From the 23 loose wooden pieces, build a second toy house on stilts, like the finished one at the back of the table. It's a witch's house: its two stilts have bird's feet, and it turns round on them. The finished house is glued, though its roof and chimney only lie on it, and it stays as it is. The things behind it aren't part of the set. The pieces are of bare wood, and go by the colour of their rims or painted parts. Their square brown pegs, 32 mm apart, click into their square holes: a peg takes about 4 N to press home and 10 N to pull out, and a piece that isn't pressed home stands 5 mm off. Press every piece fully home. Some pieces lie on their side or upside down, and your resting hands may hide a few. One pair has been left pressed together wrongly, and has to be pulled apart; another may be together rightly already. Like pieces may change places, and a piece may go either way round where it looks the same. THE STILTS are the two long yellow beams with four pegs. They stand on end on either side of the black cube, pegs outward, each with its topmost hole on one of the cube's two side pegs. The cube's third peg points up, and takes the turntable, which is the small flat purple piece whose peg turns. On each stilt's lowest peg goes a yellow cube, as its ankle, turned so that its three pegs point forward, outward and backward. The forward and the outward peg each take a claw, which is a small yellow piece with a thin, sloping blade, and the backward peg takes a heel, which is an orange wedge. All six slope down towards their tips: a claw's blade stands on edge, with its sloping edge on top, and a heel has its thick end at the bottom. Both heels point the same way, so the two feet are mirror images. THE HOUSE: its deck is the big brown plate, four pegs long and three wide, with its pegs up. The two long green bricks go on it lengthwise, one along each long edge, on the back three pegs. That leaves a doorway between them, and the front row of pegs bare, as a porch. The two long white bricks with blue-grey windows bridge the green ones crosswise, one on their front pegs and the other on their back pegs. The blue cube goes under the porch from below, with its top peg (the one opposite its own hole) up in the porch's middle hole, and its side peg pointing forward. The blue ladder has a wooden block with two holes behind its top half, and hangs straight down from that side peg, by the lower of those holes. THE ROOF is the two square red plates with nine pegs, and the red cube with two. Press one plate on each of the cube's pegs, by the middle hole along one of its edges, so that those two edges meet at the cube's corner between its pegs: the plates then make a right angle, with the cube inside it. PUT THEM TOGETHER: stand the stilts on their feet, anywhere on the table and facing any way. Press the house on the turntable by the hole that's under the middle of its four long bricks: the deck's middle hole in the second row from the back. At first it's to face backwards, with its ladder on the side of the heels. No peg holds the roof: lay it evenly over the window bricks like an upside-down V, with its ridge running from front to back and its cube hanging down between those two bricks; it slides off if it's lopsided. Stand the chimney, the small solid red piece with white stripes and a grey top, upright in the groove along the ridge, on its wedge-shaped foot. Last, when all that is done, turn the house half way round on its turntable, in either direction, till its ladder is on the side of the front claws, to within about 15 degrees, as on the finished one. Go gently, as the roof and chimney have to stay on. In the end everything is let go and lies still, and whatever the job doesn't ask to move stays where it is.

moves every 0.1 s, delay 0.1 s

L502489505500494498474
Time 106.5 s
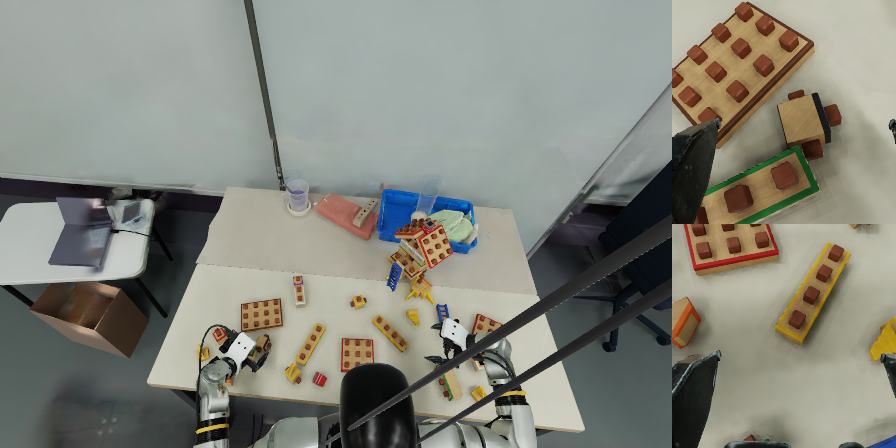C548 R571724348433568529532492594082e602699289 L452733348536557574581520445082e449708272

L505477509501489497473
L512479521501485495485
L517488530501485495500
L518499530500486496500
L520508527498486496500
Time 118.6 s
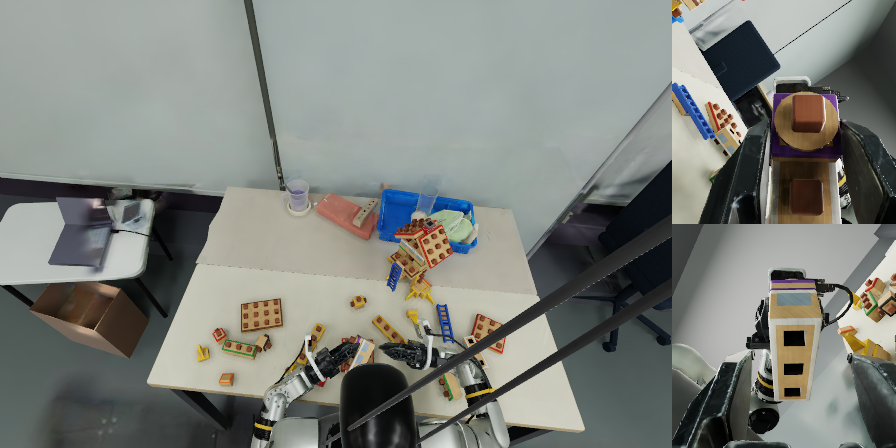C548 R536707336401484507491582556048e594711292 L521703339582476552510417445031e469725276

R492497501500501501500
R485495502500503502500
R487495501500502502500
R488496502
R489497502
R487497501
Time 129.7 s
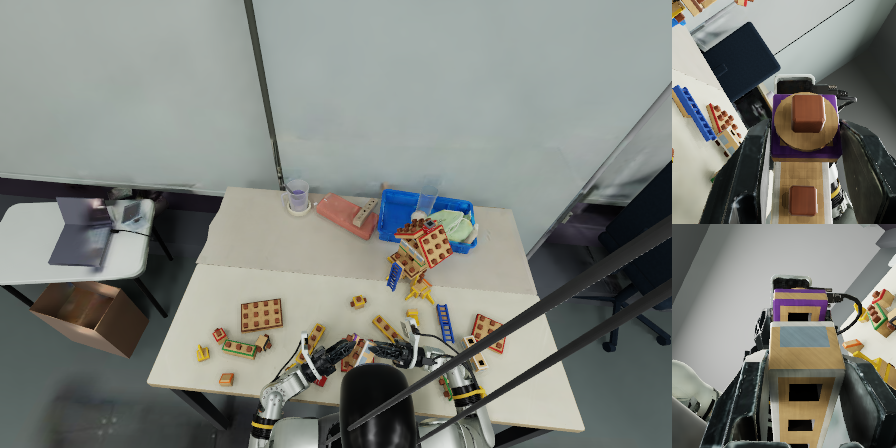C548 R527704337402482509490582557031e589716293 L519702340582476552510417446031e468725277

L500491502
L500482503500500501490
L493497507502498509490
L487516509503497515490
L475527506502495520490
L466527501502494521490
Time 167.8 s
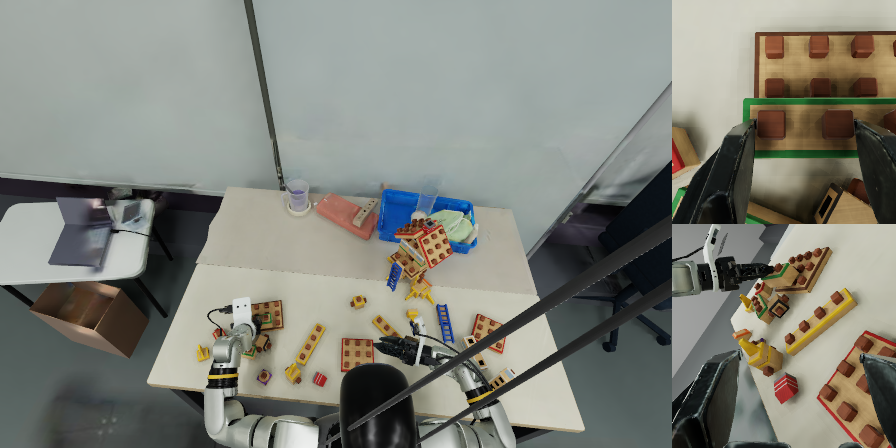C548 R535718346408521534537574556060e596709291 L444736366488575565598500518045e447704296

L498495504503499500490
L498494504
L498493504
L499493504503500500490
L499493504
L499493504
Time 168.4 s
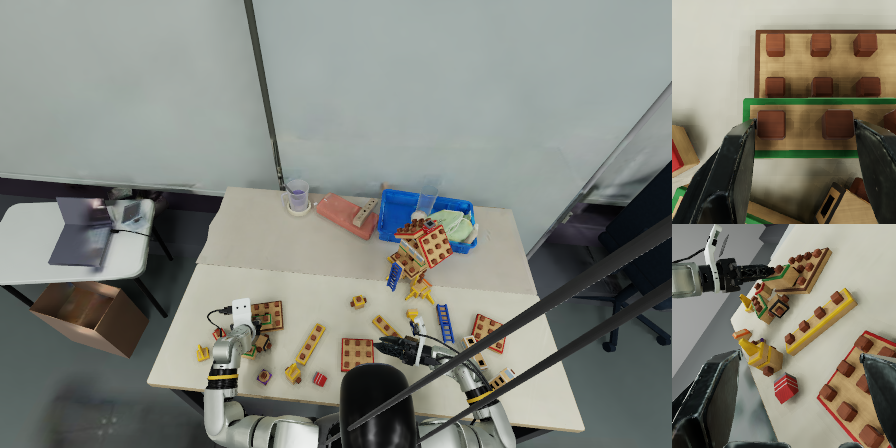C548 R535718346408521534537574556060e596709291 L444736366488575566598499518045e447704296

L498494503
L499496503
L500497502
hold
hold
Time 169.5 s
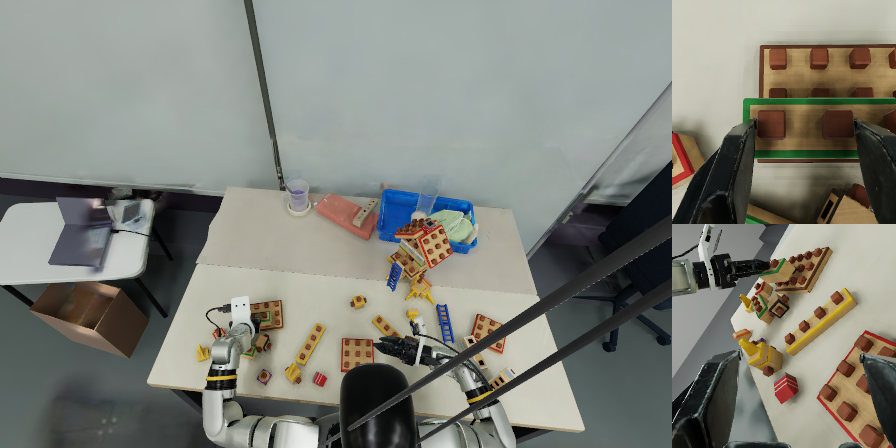C548 R535718346408521534537574556060e596709291 L443733367487572568598501518045e447703295

L502506498
L502505499
L502504499
L502504499
L502504499
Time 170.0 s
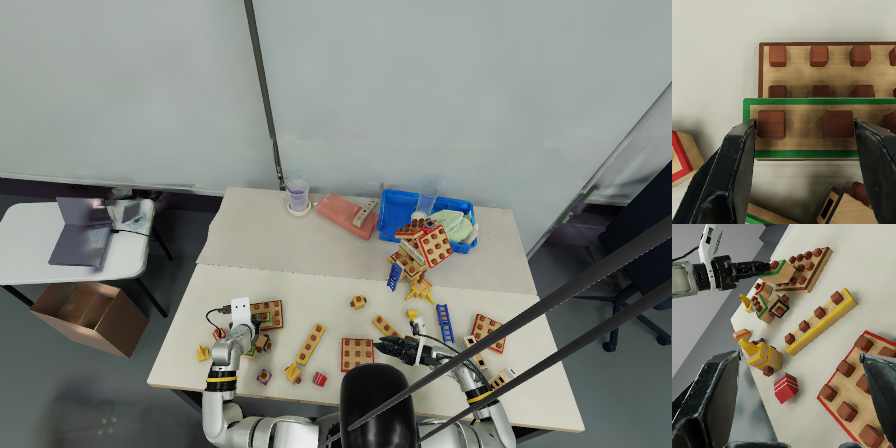C548 R535718346408521534537574556060e596709291 L443733366488572568598500518045e447704295

L501503499
L501502499
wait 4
L500500499
hold
L499501498
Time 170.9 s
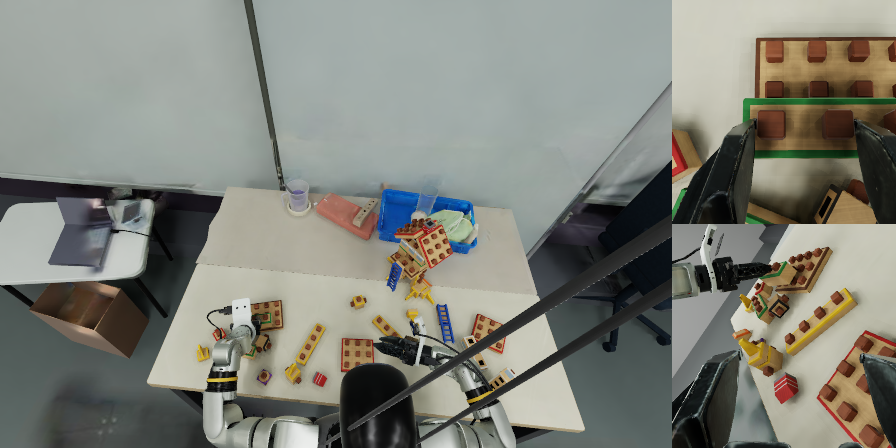C548 R535718346408521534537574556060e596709291 L444734366488572568598500518045e447704295

hold
L499500498
hold
hold
L499499501
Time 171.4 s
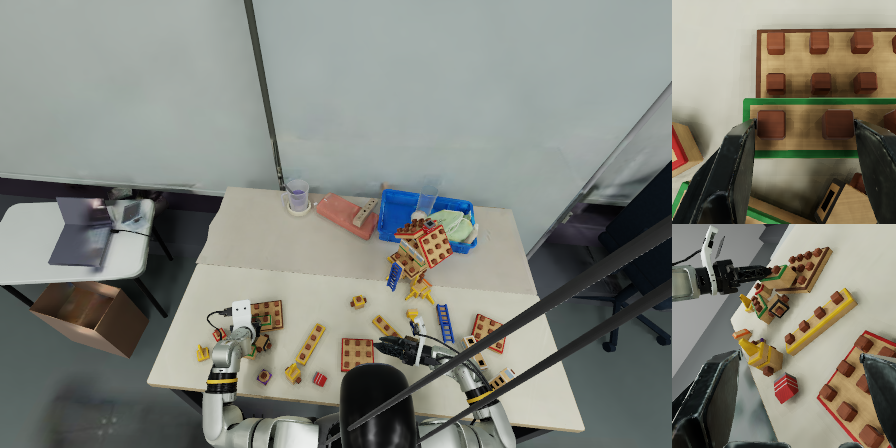C548 R535718346408521534537574556060e596709291 L444735365488573567598500517045e447704294

hold
L499500500
L499502500
L500503500
L500503500
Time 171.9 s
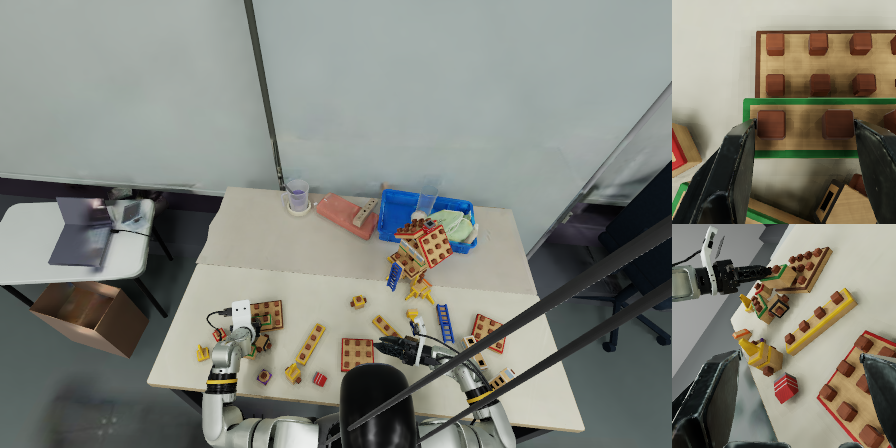C548 R535718346408521534537574556060e596709291 L444735365488572568598499518045e447704294

L500505499
L500505500
L500506500
L501506499
L501506498
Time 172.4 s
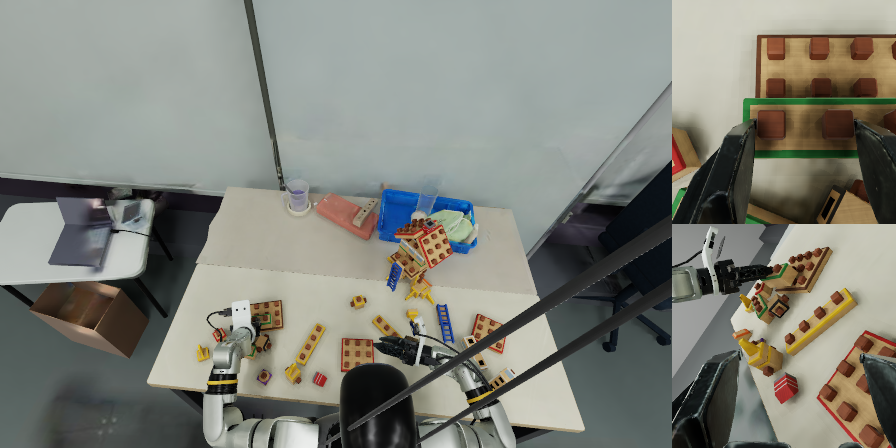C548 R535718346408521534537574556060e596709291 L444735366488571569598499518045e447705293

L500505498
L500504498
L500504498
L500503498
L500502499
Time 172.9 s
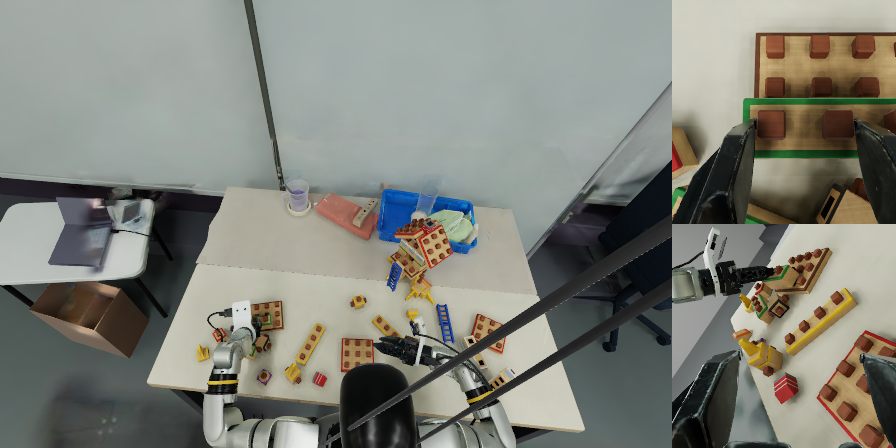C548 R535718346408521534537574556060e596709291 L444736365488572569598499518045e447705293

hold
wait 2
L500503498497500500490
L501507496496500500490
L501509494495500500490
L501511493495500501490
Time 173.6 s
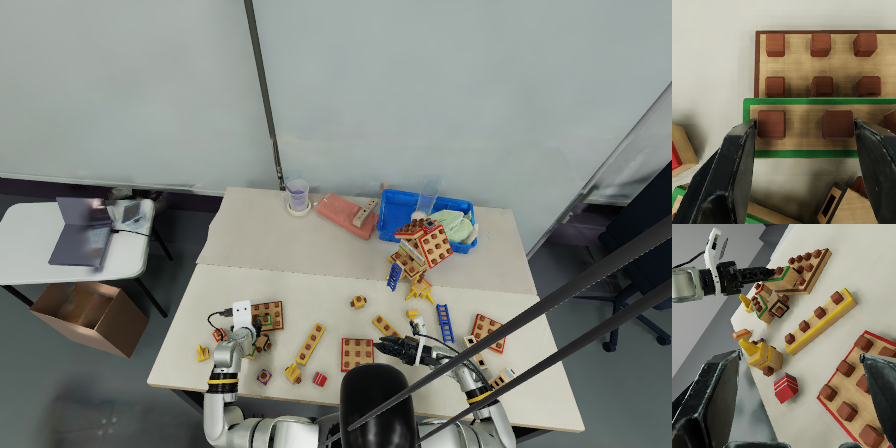C548 R535718346408521534537574556060e596709291 L444737365488573568598500518045e447705294

L501513492494500501490
L501515490494500500490
L501517489493500500490
L502519488492500500490
L502521486492500500490
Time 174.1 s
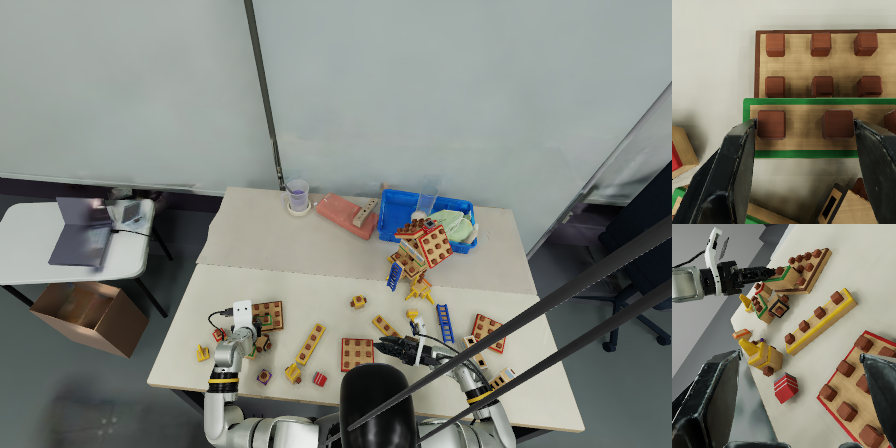C548 R535718346408521534537574556060e596709291 L444737366487573567598501518045e447705294

L502522485491500500490
L502523486491500500490
L502525486491500500490
L502527484490500500490
L502528482489500500490
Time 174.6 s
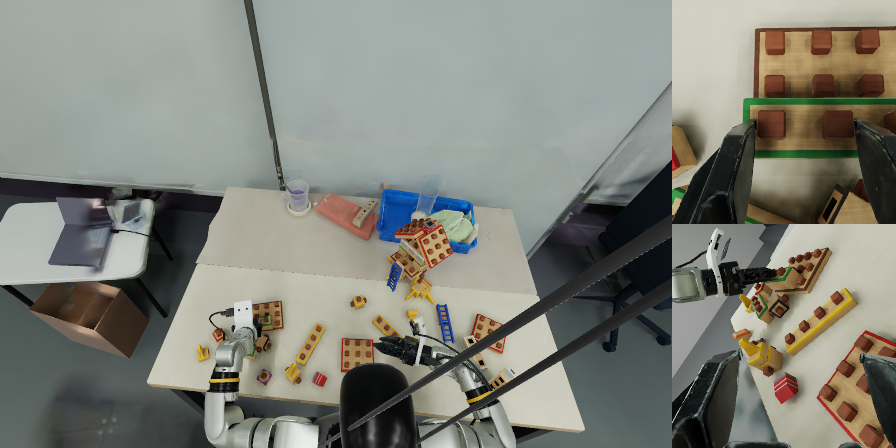C548 R535718346408521534537574556060e596709291 L444738366487573567598501518045e447705294

L503528481489500500490
L503530479488500500490
L503532478487501500490
L503535476486501500490
L504537474485501500490
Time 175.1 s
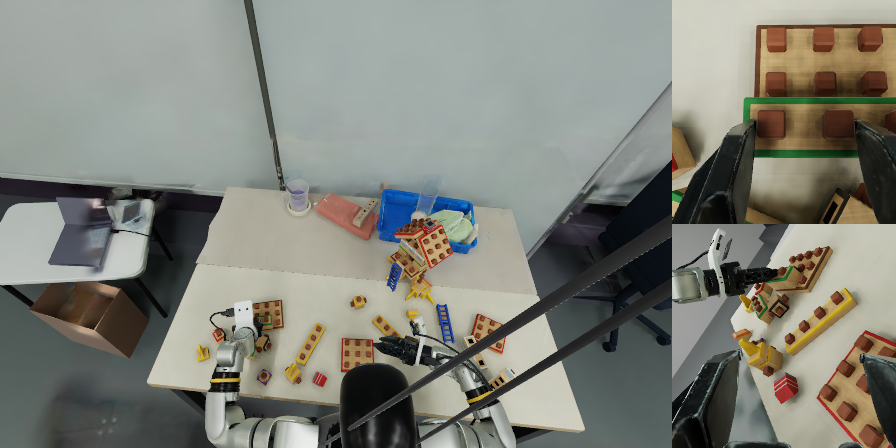C548 R535718346408521534537574556060e596709291 L444738366486572567598502519045e448706294

L500500500500500500490
hold
L500505496
L500506496
L500507495
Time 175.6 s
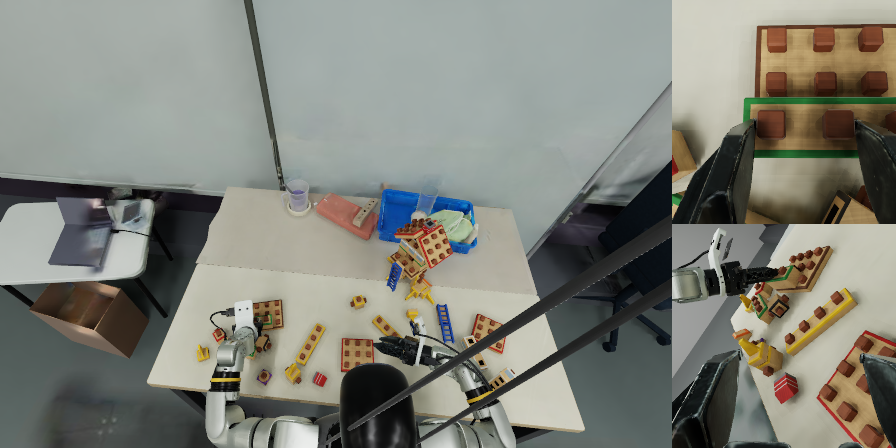C548 R535718346408521534537574556060e596709291 L444738366486572568598502518045e448706295

R499506510501503493518 L501501499500500500490
R497511519501505487518 L501495502502501500490
R495515526502507482510 L501496502
R495518527501508481500 L501496502
R496520527502509480500 L501497501
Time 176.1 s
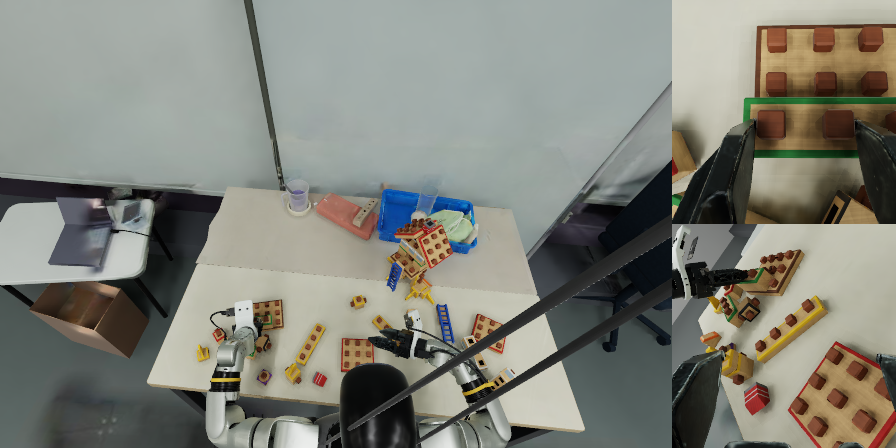C548 R533721353414533540551566555078e594709296 L444738366486572568598502518045e448706295

R496520527502509479500 L501497501
R497520527502509479500 L501497501
R497519527502509479500 L501497501
R498519527502509479500 L500497501
R498519527502509479500 L500497502
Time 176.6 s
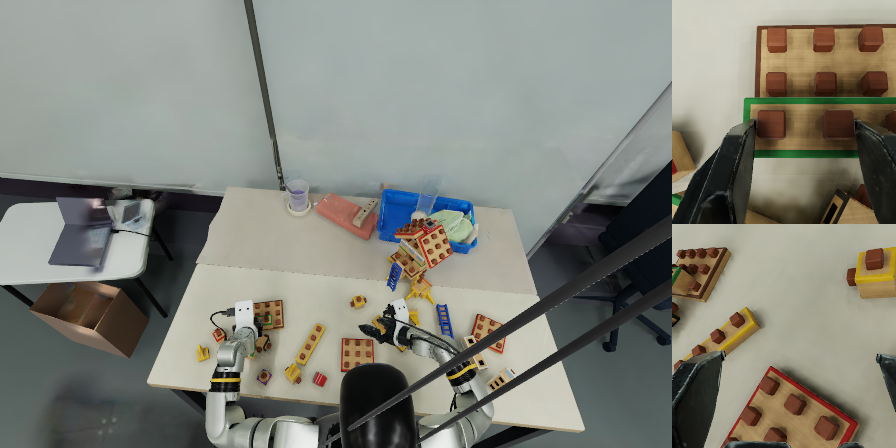C548 R531728364433554551574546549078e588709307 L444738366486572568598503517045e448706294

R498519528502509479500 L500497502
R499517528503509479500 L500498502
R500513518502506485500 L500498502
R501510516502505487500 L500498501
R500508516502505488500 L500498501
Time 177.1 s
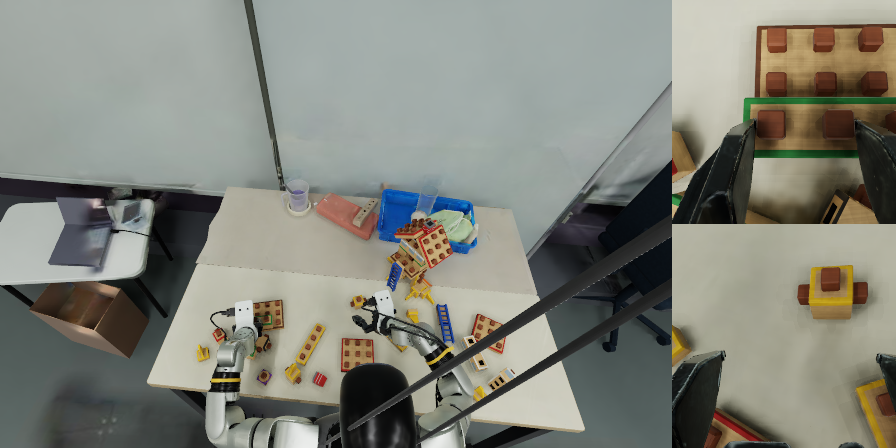C548 R529735374455567559588523541078e580709316 L444738366486572568598502517045e448706294

R498506517503505488500
R499505514502504490500
R500504512502503491500
R500502512502502493500
R500501511503502493500
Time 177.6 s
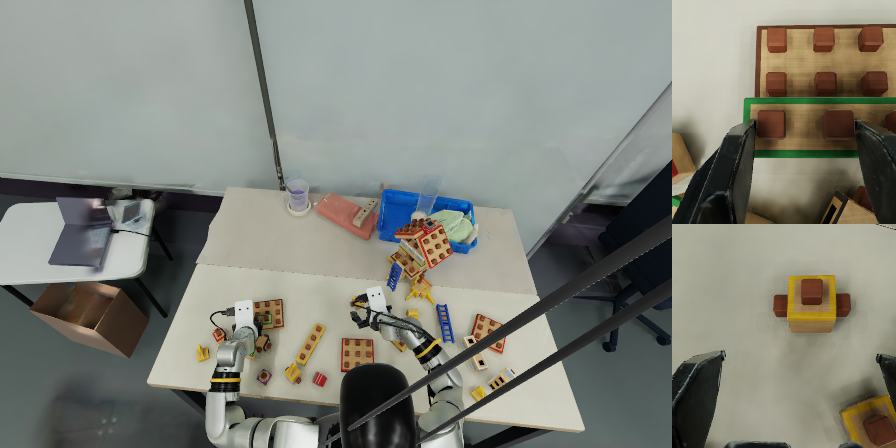C548 R528739379468572562593510536078e574708320 L444738367486572568598502518045e448706294

R499500511503502493500
R498500511503503493500
R499499509503502495500
R499497506502501497500
R499495505
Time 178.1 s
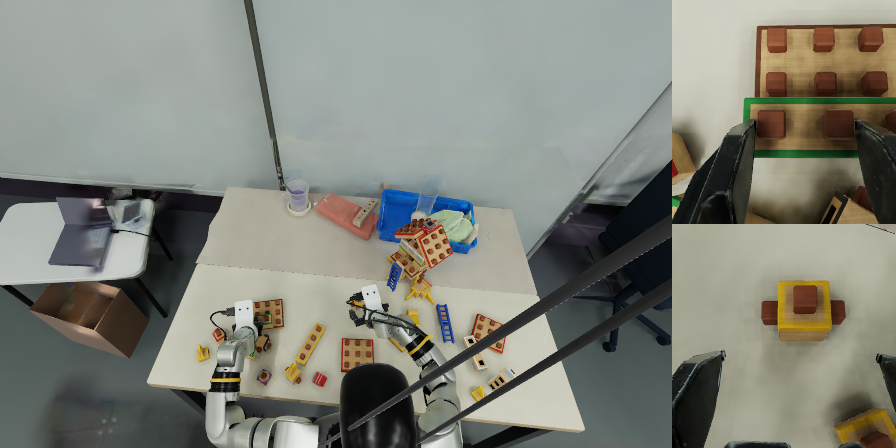C548 R528741382475574563594503534078e571708322 L444738367486572568598502518045e448706294

R499494504
R498494503
R497494503
R498496502
R499498502
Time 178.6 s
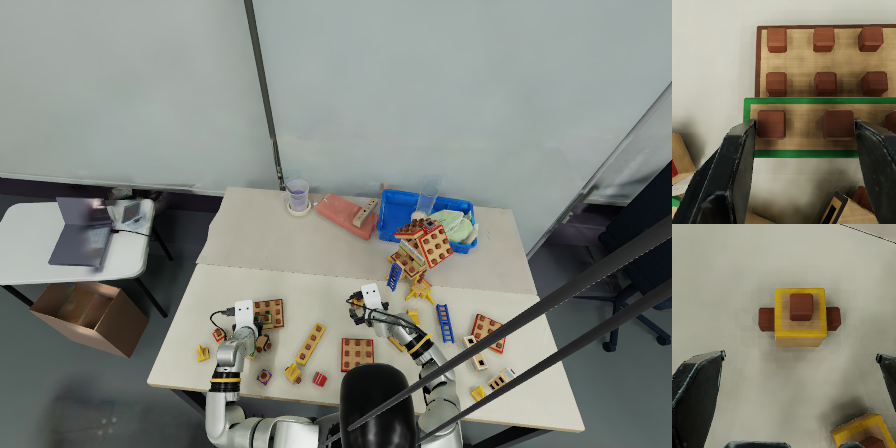C548 R528740383476573564594502533078e570707322 L444737367486572568598502517045e448706294

hold
hold
hold
hold
R498505507501500500500
R496509514502501500500
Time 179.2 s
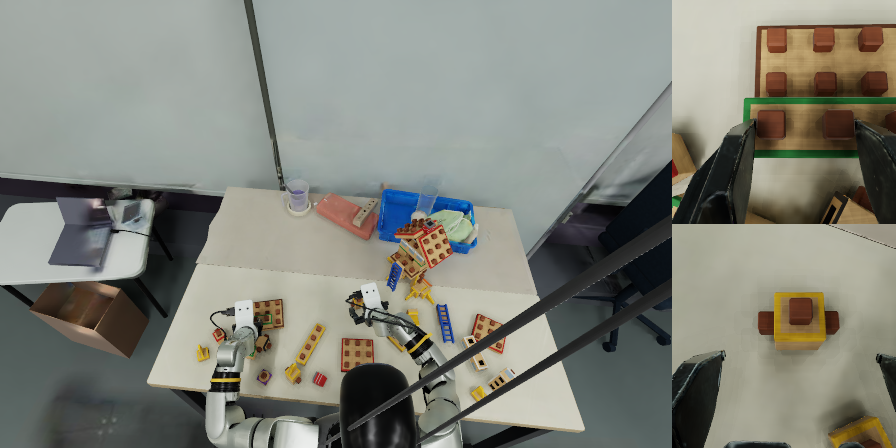C548 R528740383476573564594501534078e570707323 L444737367486572568598502518045e448706294

R497513517
R498514515
R500512512
R500507508
R501506506
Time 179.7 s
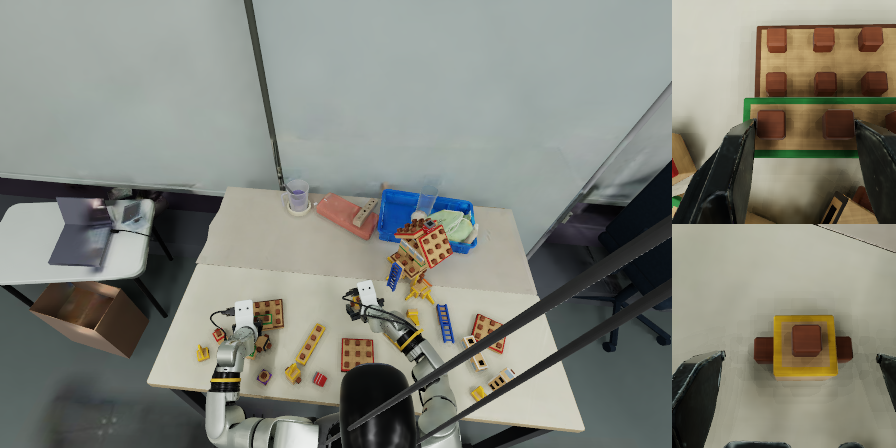C548 R526745389477572565595501533078e565706325 L444737367486572568598502518045e448706294

R499506506
R498506506
R500505506
R500504506
R499505506
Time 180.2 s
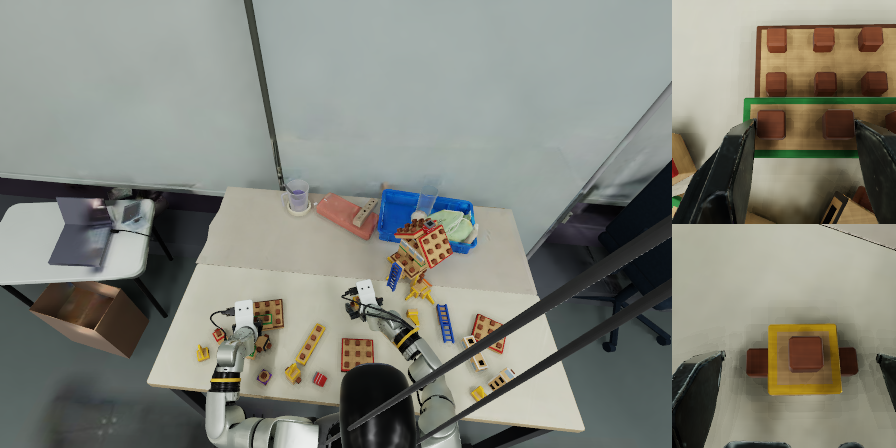C548 R526747391477572566595501532078e563705325 L444737367486572568598502518045e448706294

R500504504
R501502503
R500500502501500500460
R500500501501500500460
R499499501500500500460
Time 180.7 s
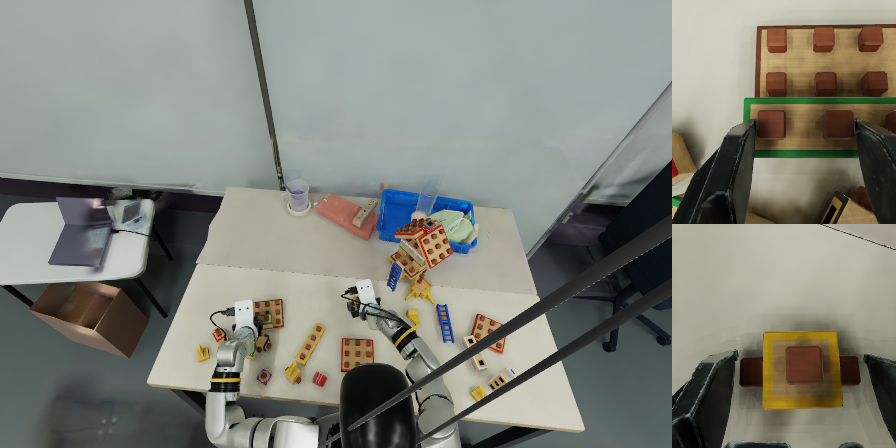C548 R526749392477572566595501532059e562705326 L444737367486572568598502518045e448706294

R500499500500500500460
R500500500500500500460
R500500500500500500460
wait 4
R501490499
R501480498
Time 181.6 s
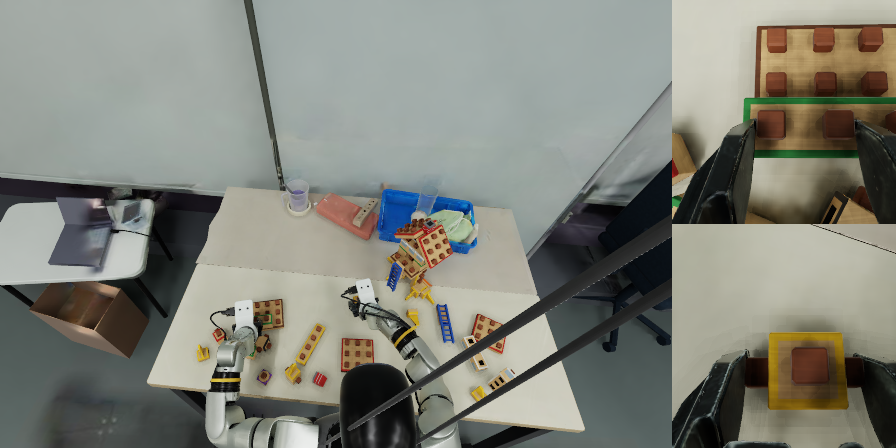C548 R526748392478572566595500532053e562705326 L444737367486572568598502518045e448706294

R508476488499494501490
R515477479499488501490
R513483477499487501490
R510487472498485502490
R514488470498484502490
